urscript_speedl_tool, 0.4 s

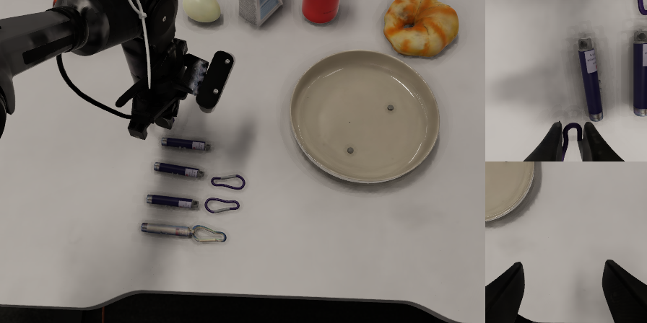R 301 516 201, 1 87 49, 100 0 -2, 56. L -120 669 372, -2 100 -4, -32 -4 -95, 13. Camera 715, -2 91 41, 100 2 0

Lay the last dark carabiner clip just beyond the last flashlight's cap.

speedl(in_tool([0.000, 0.000, 0.000, 0.00, 0.00, 0.00]), a=5) # right
rq_move(111) # right
speedl(in_tool([0.128, 0.002, 0.002, 0.02, -0.01, -0.44]), a=5) # left
rq_move(255) # left
